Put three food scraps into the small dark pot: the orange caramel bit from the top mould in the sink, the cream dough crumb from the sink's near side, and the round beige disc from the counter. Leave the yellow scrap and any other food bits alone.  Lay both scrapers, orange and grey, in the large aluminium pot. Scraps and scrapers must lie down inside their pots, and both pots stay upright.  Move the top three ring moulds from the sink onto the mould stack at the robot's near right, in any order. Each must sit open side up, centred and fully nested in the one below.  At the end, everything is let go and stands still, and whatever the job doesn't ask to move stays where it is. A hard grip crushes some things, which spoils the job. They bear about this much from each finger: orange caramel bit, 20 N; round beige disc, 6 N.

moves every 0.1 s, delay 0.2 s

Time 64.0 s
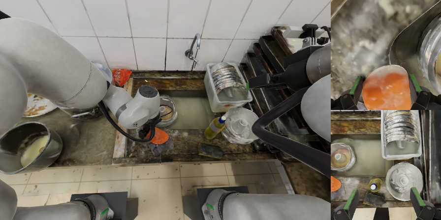C559 R583584326497587550600500505091e575543175 L488685324496600494557507582082e439530276

L500499500500500500493
L500499500500500500493
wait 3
L499488502
L497477503
L484463507501499500490
L475460509501497500490
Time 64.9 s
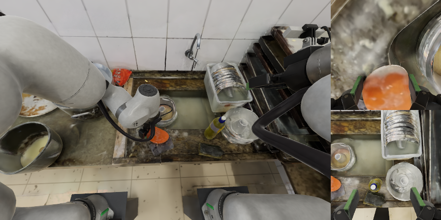C559 R583584326497587550600500505091e575543175 L487682324496600494557507582081e439528273

L467459511500497500490
L467459512500497500490
L468459512500497499490
L467459512501497499490
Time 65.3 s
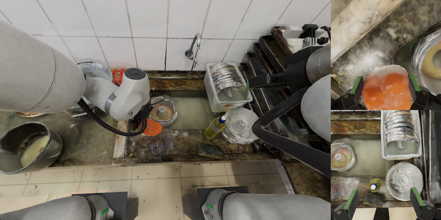C559 R583584326497587550600500505091e575543175 L476666329496600495553506584081e439520257

L471464511
L474467511500498499490
L477473511500497499490
L476476511
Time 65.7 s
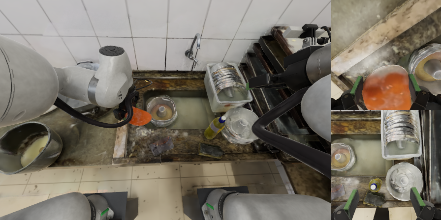C559 R583584326497587550600500505091e575543175 L463649334497600497550504587081e442517242

L476480510500498500490
L475481511500497499490
L472485513
L471487513501498500490
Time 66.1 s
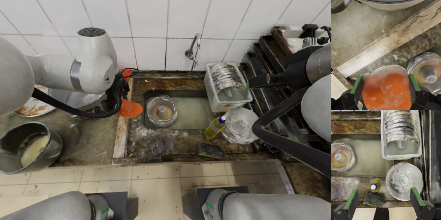C559 R583584326497587550600500505091e575543175 L453640339498600497546504588081e442516237

L470491513
L470494513500498500490
L469498514
L469499516500498500490
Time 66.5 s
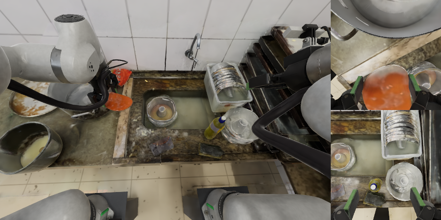C559 R583584326497587550600500505091e575543175 L441635344498600498544503590081e440516238

L469499515501498500490
L469500515501498500490
L468501515
L468501516500498500490
